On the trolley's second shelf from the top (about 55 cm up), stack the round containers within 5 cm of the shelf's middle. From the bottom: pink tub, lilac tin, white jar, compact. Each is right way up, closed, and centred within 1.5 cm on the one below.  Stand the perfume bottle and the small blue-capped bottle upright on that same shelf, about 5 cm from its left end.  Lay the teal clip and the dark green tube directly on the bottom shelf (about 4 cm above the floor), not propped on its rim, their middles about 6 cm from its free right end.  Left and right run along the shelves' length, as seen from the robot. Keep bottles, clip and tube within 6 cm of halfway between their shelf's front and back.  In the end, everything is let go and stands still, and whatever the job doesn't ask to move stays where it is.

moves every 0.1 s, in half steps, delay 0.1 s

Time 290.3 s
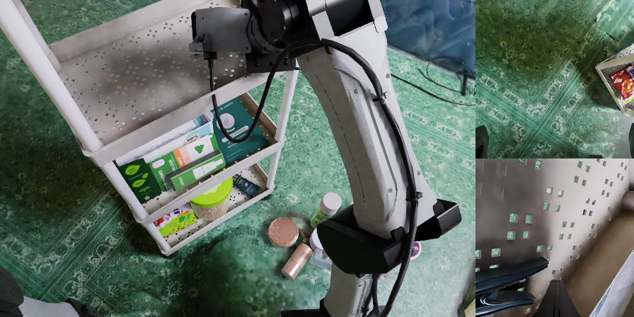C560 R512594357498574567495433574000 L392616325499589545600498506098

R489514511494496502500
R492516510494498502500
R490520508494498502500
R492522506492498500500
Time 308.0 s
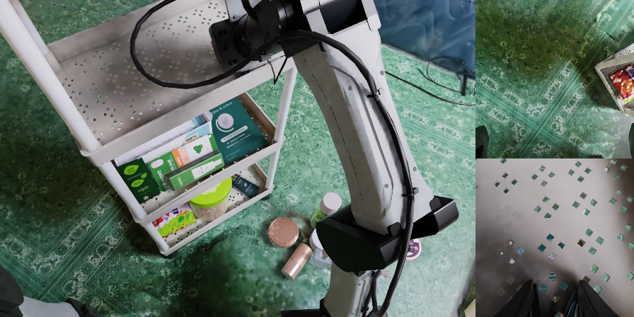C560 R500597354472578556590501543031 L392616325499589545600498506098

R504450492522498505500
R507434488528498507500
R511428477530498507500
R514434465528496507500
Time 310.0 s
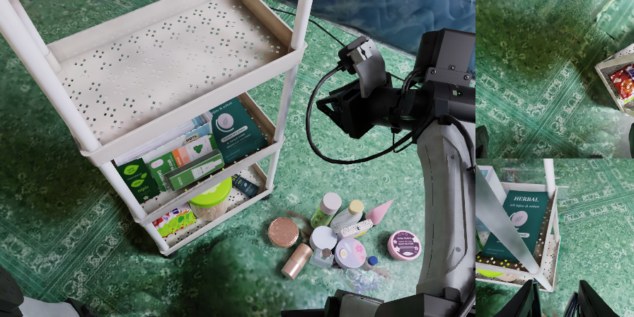C560 R540622349442560555573508568031 L392616325499589545600498506098

R474626549503454524500
R460626548503456526500
R451616552507458526500
R447606555509460524500
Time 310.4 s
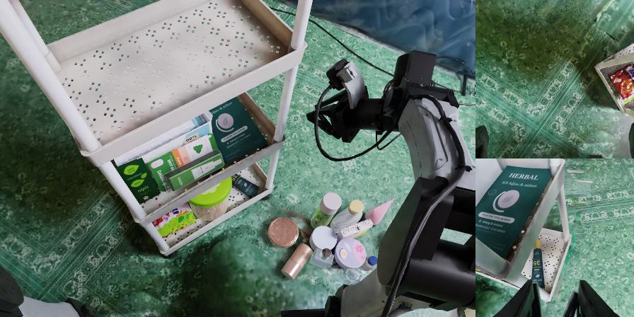C560 R539645359428555542558515580031 L392616325499589545600498506098

R439610551507462526500
R437608551509464526500
R432606547511468527500
R428606543511468527500
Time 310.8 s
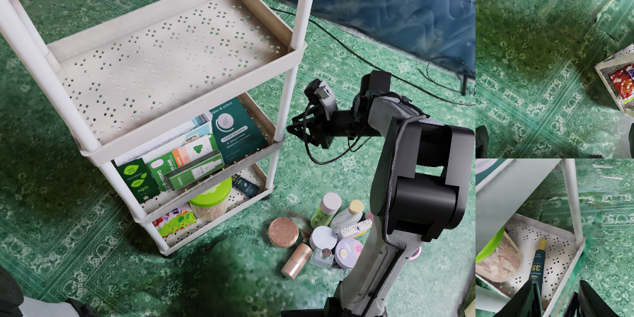C560 R532669368417549528542521588031 L392616325499589545600498506098

R420606534507470526500
R416608532507470524500
R409606524505474516500
R403606517504476510500
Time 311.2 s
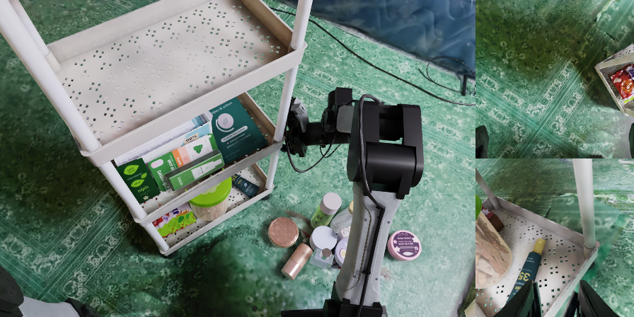C560 R520691374411542516527522594031 L392616325499589545600498506098

R396584505504478500500
R394566495504480492500
R409552488501484486500
R427550484499490482500
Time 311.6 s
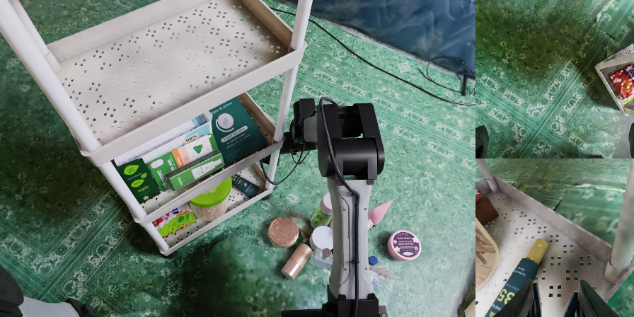C560 R504706374410544506515518597031 L392616325499589545600498506098

R456546498501498488500
R477540511
R492532506
R496522504
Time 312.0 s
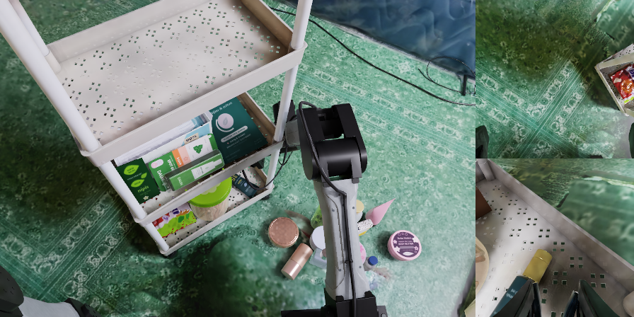C560 R496711373413550504513514598031 L392616325499589545600498506098

R500496506502500504500
R502478510506498504500
R500480508506498504500
R498480508506498504500
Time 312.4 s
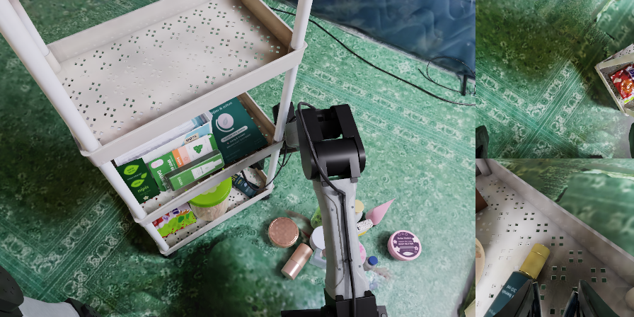C560 R496713373414551504514515598031 L392616325499589545600498506098

R498480506504498506500
R498480506504498504500
R498480508504498504500
R498480508504498506500
R498480508504498506500
R498480508504498504500
R498480508504498504500
R498480508504498504500
R498480508506498506500
R498480508506498504500
R498480506504498504500
R498480506504498504500
R498480508504498504500
R498480508506498504500
R498480508506498504500
R498480508506498504500
R498480508506498504500
R498480508506498504500
R498480508506498504500
R498482508504498504500
R498482508504498504500
R498482506
R500486502
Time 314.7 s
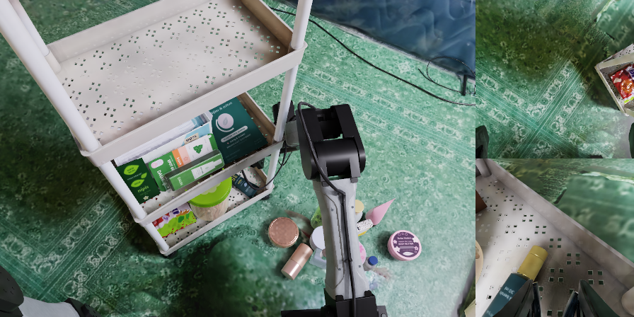C560 R496712374414550505513514598031 L392616325499589545600498506098

R500488502
R500488502
R496508502506498506500
R494530502510494506500
R494538500508494506500
R494548492504494506500
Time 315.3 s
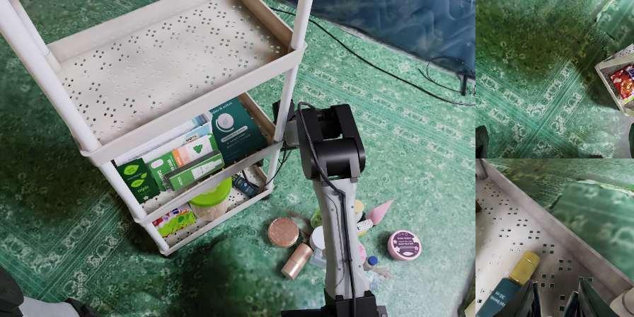C560 R495711377413548507512508599031 L392616325499589545600498506098

R497546486498496504500
R497536484496496504500
R498520490494500502500
R498510492494502500500
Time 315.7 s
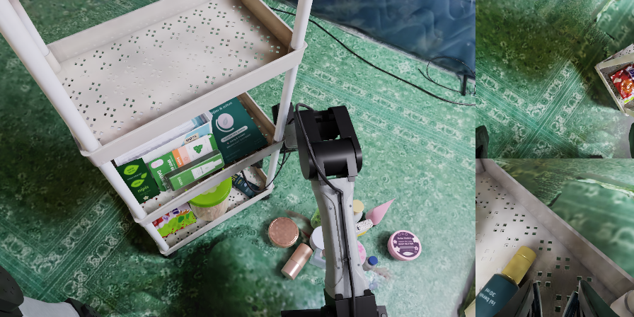C560 R495714377412547507510505599031 L392616325499589545600498506098

R500510492494502500500
R500512492494502500500
R500512492494502500500
R500512492494502500500
R500512490494502498500
R500512490494502498500
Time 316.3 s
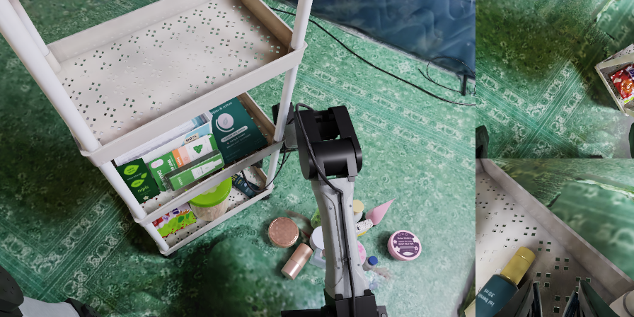C560 R495714377412547507511505599031 L392616325499589545600498506098

R500512490494500498500
R500512490494500498500
R500512492
R500512492
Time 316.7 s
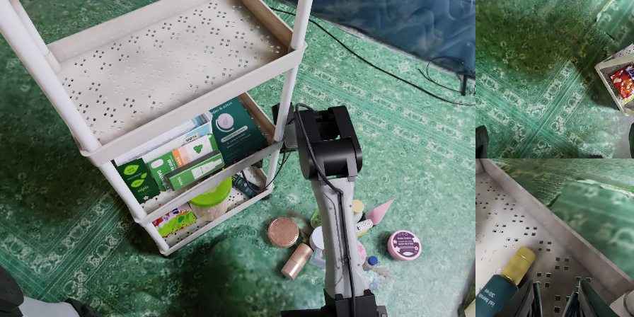C560 R495714377412547507511505599031 L392616325499589545600498506098

R500510492
R500510492
R500512492
R500512492
R500512492
R500510492
R500512492
R500510494
R500510494
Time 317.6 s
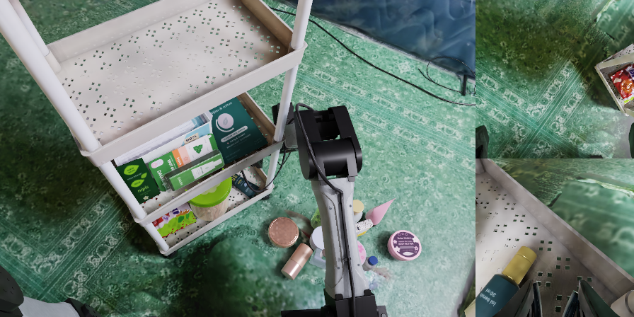C560 R495714377412547507511506599031 L392616325499589545600498506098

R500510494
R500510494
R500510494
R500510496
R498508496
R500508496
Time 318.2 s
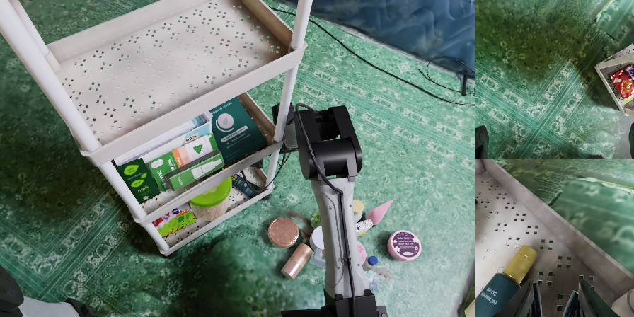C560 R495714376412548506511506599031 L392616325499589545600498506098

R500508496
R500508496498500500514
R500508496498500500512
R500508496498500500506
R498508496
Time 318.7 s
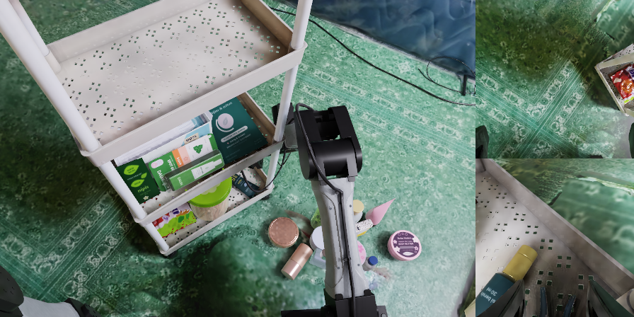C560 R495714376412548507511506599043 L392616325499589545600498506098

R498508496
R500506496
R500508496
R500508496
R500508496
R500508496
R500508496
R500506496
R500506496
R500506496
R500506496
R500506496
R500506496
R500506496
R500506496
R500506496
R500506496
R500504498
R500504498
R500504498
hold
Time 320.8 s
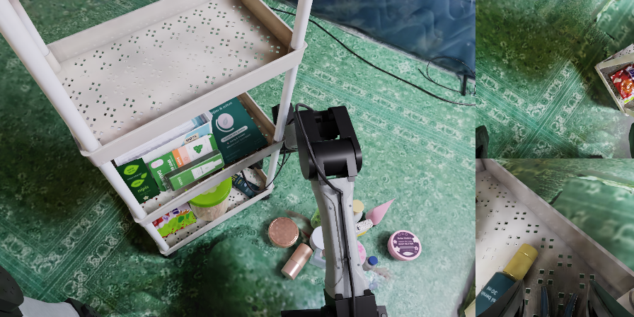C560 R495715376412548506511507599043 L392616325499589545600498506098

hold
R514466505506500502500
R527430511512498505500
R538418508512498505500
R547404514518500505500
R547402516520500505500
R545406512518498505500
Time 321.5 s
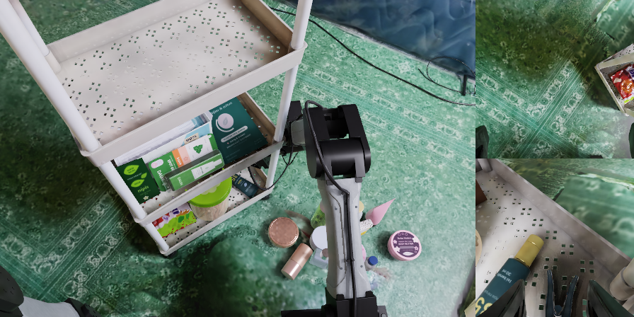C560 R501711375413549506512509599043 L392616325499589545600498506098

R550418508516500507500
R554422509516502509500
R562424507514504509500
R566422503514506509500
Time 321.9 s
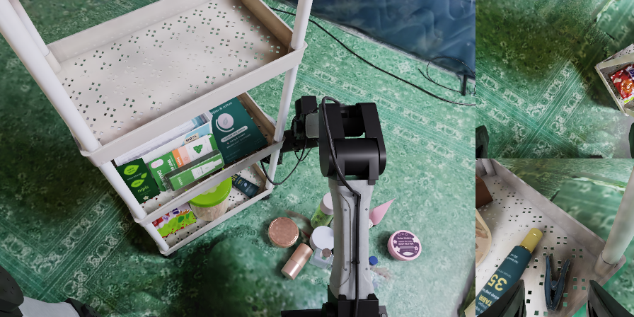C560 R509705375413548508513509599043 L392616325499589545600498506098

R574420502514510507500
R580418498512514507500
R595414489510518506540
R605412479508522504540
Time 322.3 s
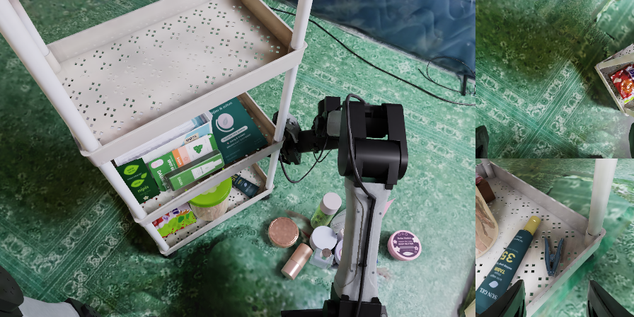C560 R522700373413547513521511597054 L392616325499589545600498506098

R618416462508528502534
R625420446506532498515
R624430426504534498507
R618440414502534496500
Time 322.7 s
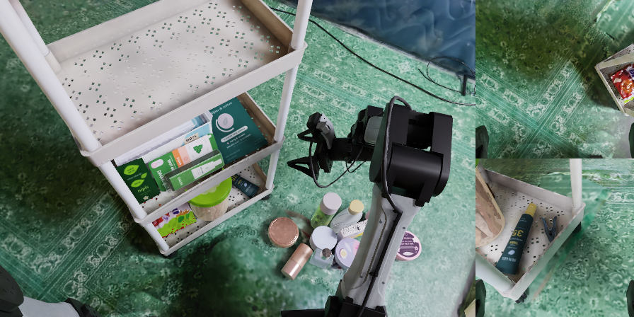C560 R541692365416547527537515591097 L392616325499589545600498506098

R611454401504536496500
R607462397506538494500
R603472391506540492500
R602478389508542490500
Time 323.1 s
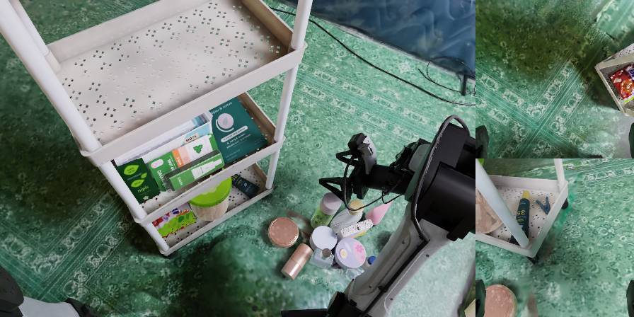C560 R560688348423547544558520579097 L392616325499589545600498506098

R602490387511546487500
R602502389511546483500
R601524391507548480500
R599544395505548480500
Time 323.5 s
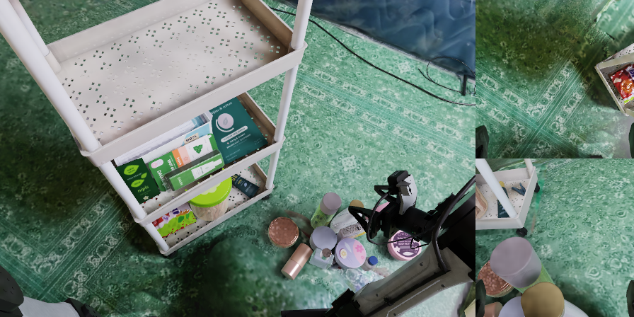C560 R577689328440547565579519559097 L392616325499589545600498506098

R599556399503546478500
R597566403499544480500
R599572409499542480500
R604572413497542478500
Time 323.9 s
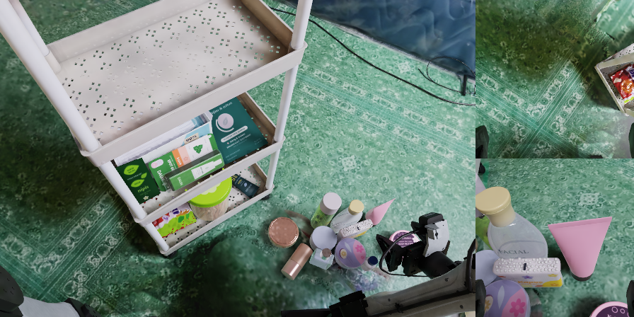C560 R596699312467551580594509532097 L392616325499589545600498506098

R594570424497538482500
R583568438495534488500
R562554467498524492500
R545540488500518498500
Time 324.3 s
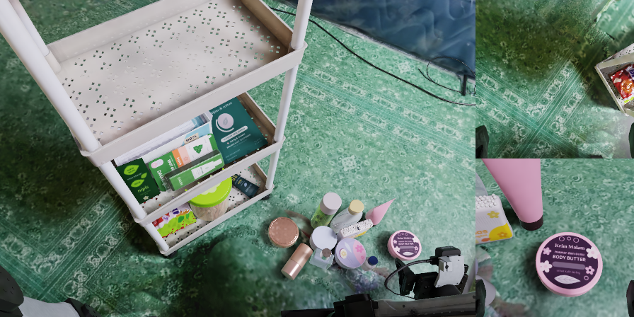C560 R610712301490554584599499512097 L392616325499589545600498506098

R520526509502510502500
R505520520502506506500
R499514522502504508500
R493510524502502510500
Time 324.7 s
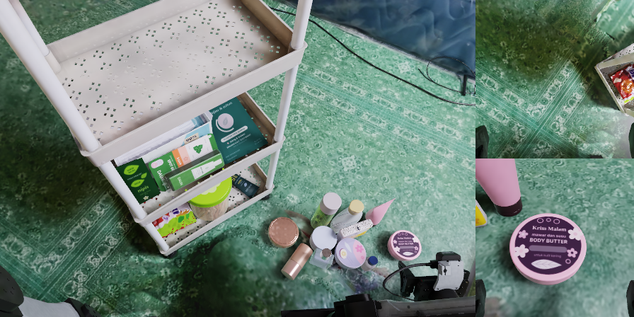C560 R614718302496555584600497507097 L392616325499589545600498506098

R493504514502502508500
R496500508502502506500
R496498504
R498496504
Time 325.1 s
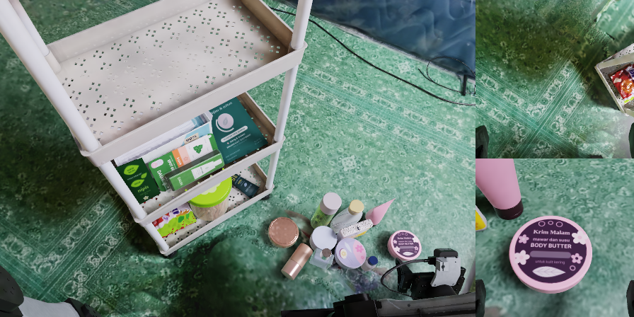C560 R613719303495554584600500506097 L392616325499589545600498506098

R498496504
R498496504
R498496504
R498496504
R498496504
R496496504
R496496504
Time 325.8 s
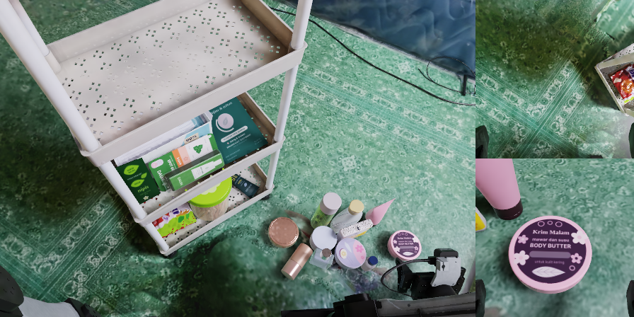C560 R613720303495554584600501506097 L392616325499589545600498506098

R498496502
R500496502
R500496502
R500496502
R500494502
R500494502
R500496502
R502496502
R502496502
R502494502
R502496502
R502496502
R502494502
R502496502
R498500510
R493506516504500500500
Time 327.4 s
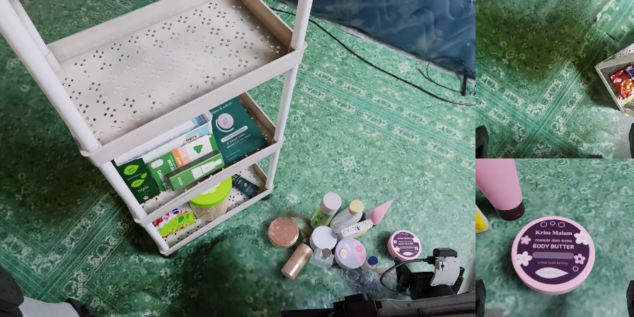C560 R613720303495554584600500506097 L392616325499589545600498506098

R487512525
R485516529504502508500
R486522531500502510500
R489528527496504510500
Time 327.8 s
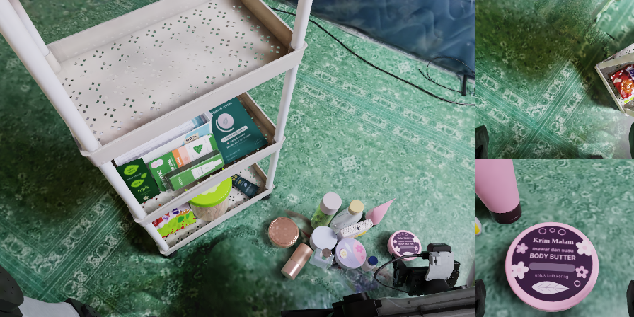C560 R613722307496554584600497507097 L392616325499589545600498506098

R495530530498504510500
R499530530498504508500
R497526528498504510500
R499520524498504508500
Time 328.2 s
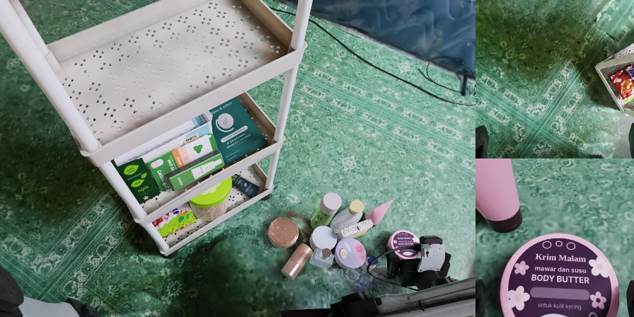C560 R611726313495553585600498507097 L392616325499589545600498506098

R503514514498504506500
R506510504498504504500
R510506498
R512504499
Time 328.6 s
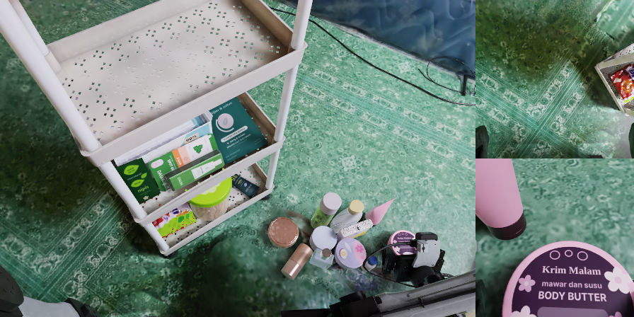C560 R609728315493553585600502507097 L392616325499589545600498506098

R512504499
R512504499
R512504499
R512502499
R510502498
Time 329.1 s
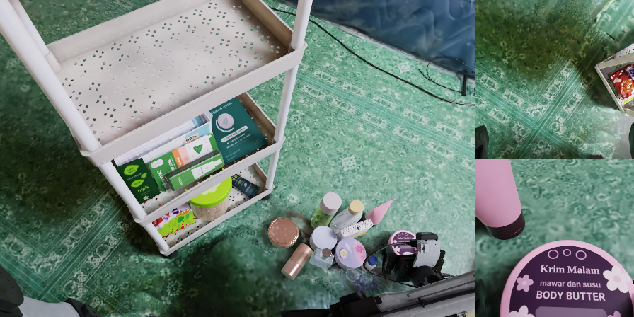C560 R610728315494553585600502506097 L392616325499589545600498506098

R506502500
R504500500
hold
R504500500
R504500500
R504500500
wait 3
R502500500500500500495
R502500500500500500495
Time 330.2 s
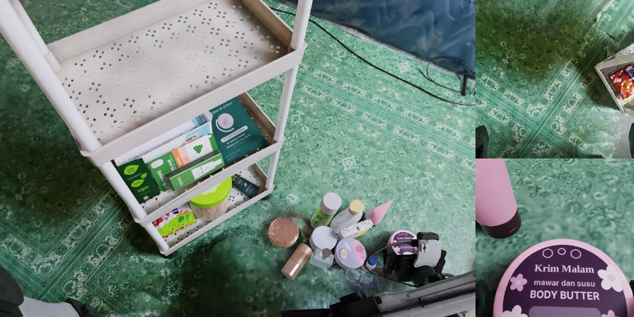C560 R611728315494554584600502506096 L392616325499589545600498506098

R502500500500500500492
R500500498500500500492
R500500498500500500492
R498500500500500500492
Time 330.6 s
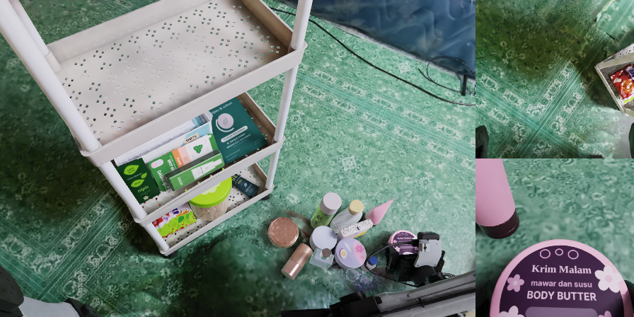C560 R611728315495554584600501506084 L392616325499589545600498506098

R498500500500500500492
R498500500500500500492
R496500498500500502492
R496500498500500502492
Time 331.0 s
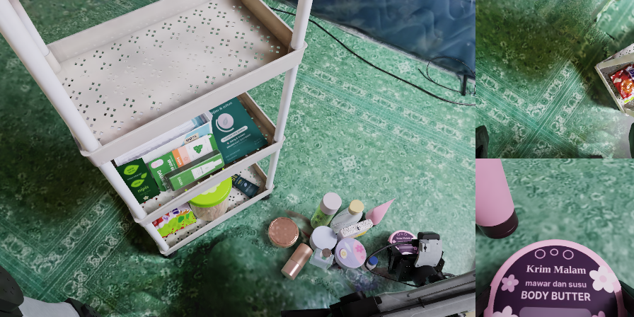C560 R611728315495554584600501506077 L392616325499589545600498506098

R496500500500500502495
R496500500500500502506
R500472500502500498500
R504442502502500496500
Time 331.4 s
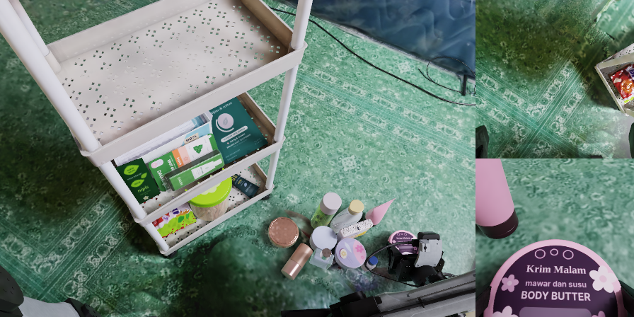C560 R611728315495554584600501506077 L392616325499589545600498506098

R500408502
R504376506504498494500
R491356512504496492500
R473348515504494494500
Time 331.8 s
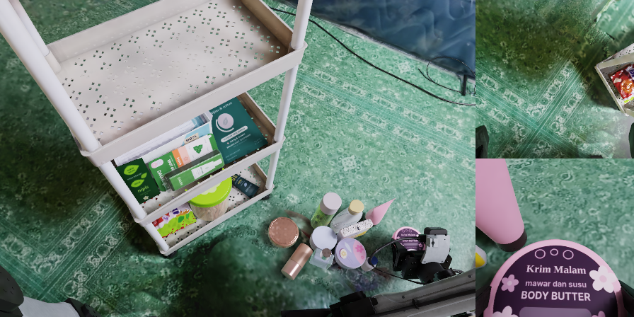C560 R611717315494555583600503505077 L392616325499589545600498506098

R455350522504492496500
R447354523504490496500
R437360527504490496500
R431362529506490496500
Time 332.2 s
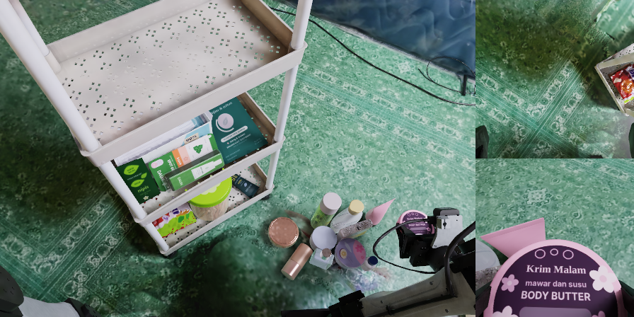C560 R604693318491555583600503510077 L392616325499589545600498506098

R430352537508490494500
R434344541510490492500
R426344536510490492500
R426344534512492493500
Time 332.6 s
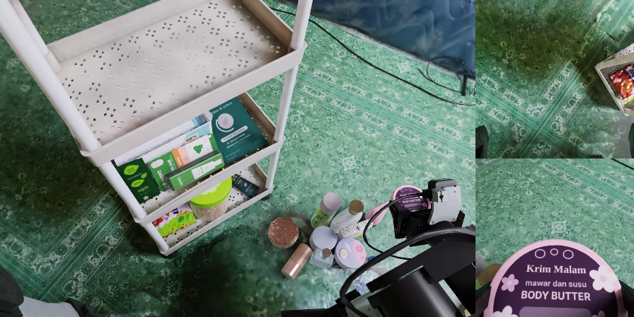C560 R591671323486554583599500517077 L392616325499589545600498506098

R422342530512492493500
R419344526512494493500
R415346518514494495500
R413348512514496495500
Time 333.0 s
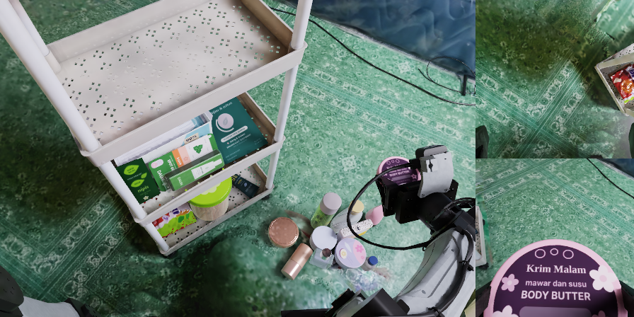C560 R575645329480551584597495525077 L392616325499589545600498506098

R412348506516496497500
R412350500516496499500
R412350492516496501500
R412352488518496501500
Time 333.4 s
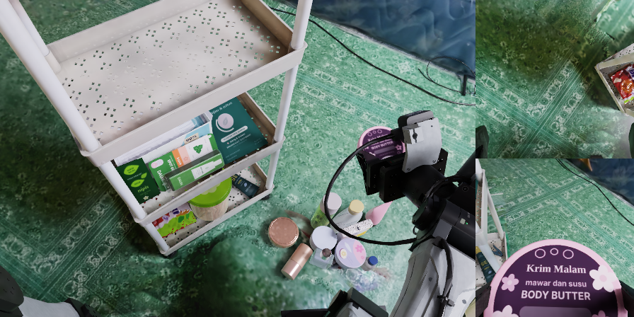C560 R559623330474546585594492532077 L392616325499589545600498506098

R415352484520496503500
R417356478520496505500
R419360478520496509500
R421362478517494511500
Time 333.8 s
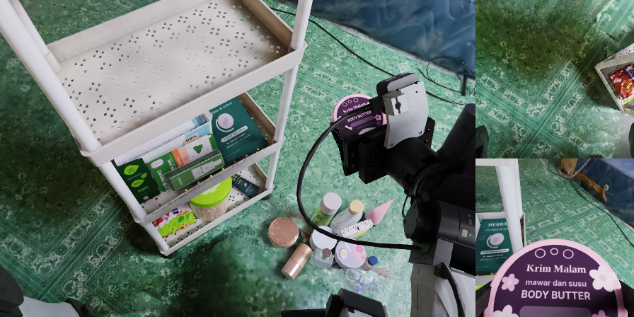C560 R541600328465537586590490541077 L392616325499589545600498506098

R421364484517494513500
R420368490517494513500
R414386508511494515500
R411394522509498516500
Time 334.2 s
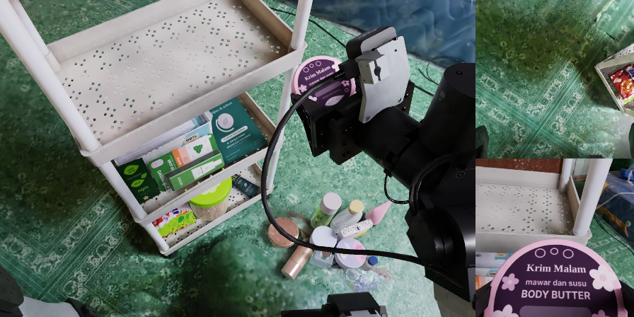C560 R525582326451528583584491553077 L392616325499589545600498506098

R402416537505502514500
R397432549501506512500
R395466557492512504500
R397486561486516499500
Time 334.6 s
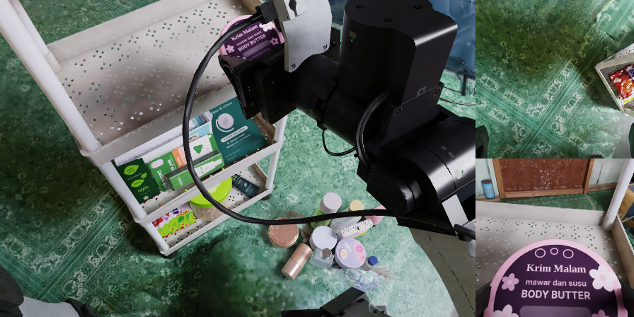C560 R501573333442529576579496561077 L392616325499589545600498506098

R413512552478518493500
R428532547472520491500
R452530536474518493500
R465518528480514497500
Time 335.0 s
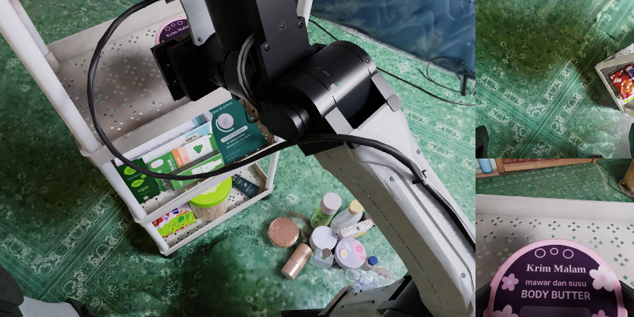C560 R482582342448548571580499560077 L392616325499589545600498506098

R495498516494510504500
R512486507506506506500
R520476499510504506500
R520482493508502504500
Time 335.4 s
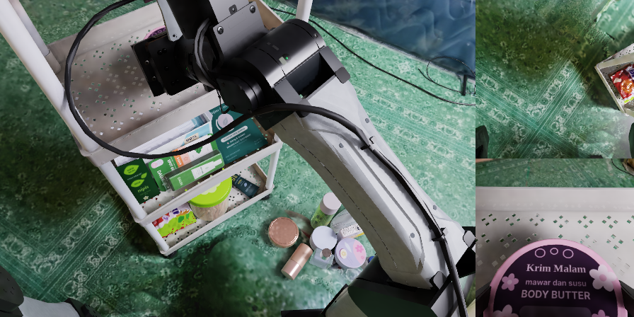C560 R477587346451555568582502557077 L392616325499589545600498506098

R512486495506504502500
R504492500502504500500
R506490498
R508488500504506502500
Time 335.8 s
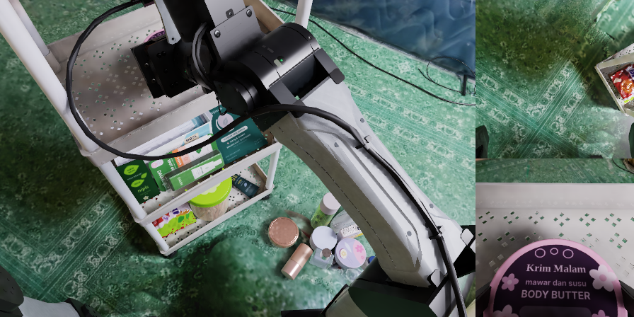C560 R476589347452555568582502557077 L392616325499589545600498506098

R510484500504506502500
R512482499506504502500
R510482498506504502500
R510482496506504500500
